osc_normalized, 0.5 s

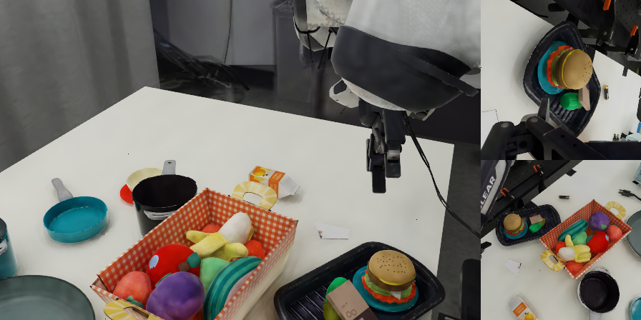R 333 -274 140, -27 71 -65, -21 61 76, 88. Camera 298 379 556, 35 -78 -52, -91 -40 0

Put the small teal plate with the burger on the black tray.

[0.001, -0.003, 0.012, 0.005, -0.005, -0.007, -1.00]
